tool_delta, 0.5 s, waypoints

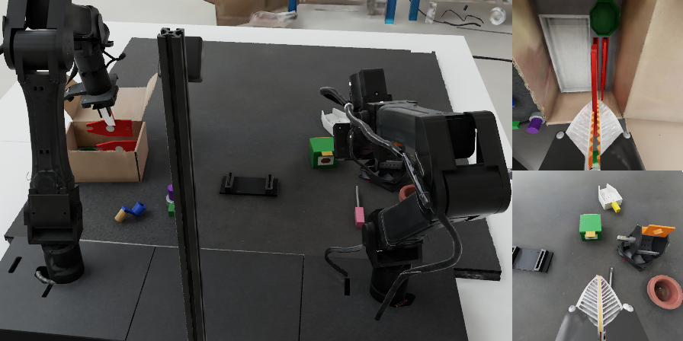R 191 661 985, -4 71 71, 100 0 6, 0. L -322 694 1148, 13 99 11, -4 -10 99, 4. Camera 813, 0 59 81, 100 0 0

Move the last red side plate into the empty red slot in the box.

R500500500 L507512540494500504496
